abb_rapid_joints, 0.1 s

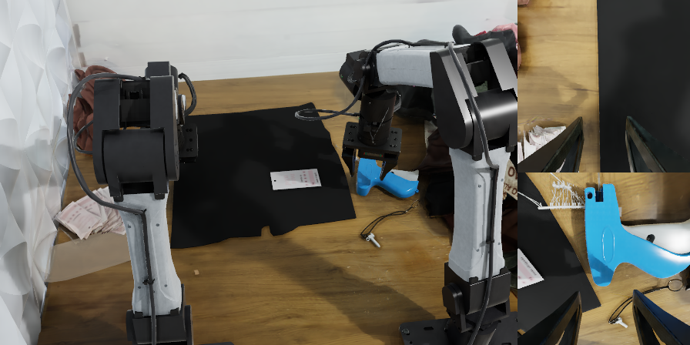R joints 13 111 80 -59 0 32, 345 -153 61, -1 -1 -100, -33 -94 1, 53. L joints -2 103 64 -22 1 1, 421 213 69, 47 -3 -88, -5 -100 0, 44. Camera -444 143 869, 71 -8 -70, -11 -99 0
T_ROB_R: MoveAbsJ [12.9,111.2,79.8,-59.0,0.3,32.1], vmax, fine, tool0;
T_ROB_R: g_MoveTo 52.9;
T_ROB_L: MoveAbsJ [-1.8,103.1,63.7,-22.5,0.8,0.7], vmax, fine, tool0;
T_ROB_L: g_MoveTo 44.0;

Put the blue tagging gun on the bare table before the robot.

T_ROB_R: MoveAbsJ [13.0,113.1,78.3,-55.7,0.5,32.2], vmax, fine, tool0;
T_ROB_R: g_MoveTo 52.0;
T_ROB_L: g_MoveTo 43.6;
